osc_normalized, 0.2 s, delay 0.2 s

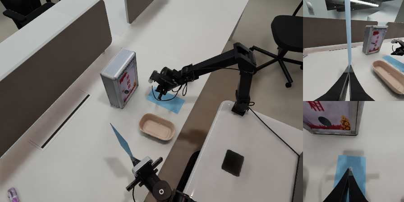R 430 -125 60, 59 10 -80, 17 -98 0, 1. L 285 280 182, 96 -26 -8, -26 -97 1, 2. Camera 104 419 956, 30 -44 -85, -83 -56 0

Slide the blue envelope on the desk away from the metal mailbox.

[-0.002, -0.008, 0.004, 0.004, -0.003, -0.004, 1.00, 0.000, 0.000, 0.000, 0.000, 0.000, 0.000, 1.00]
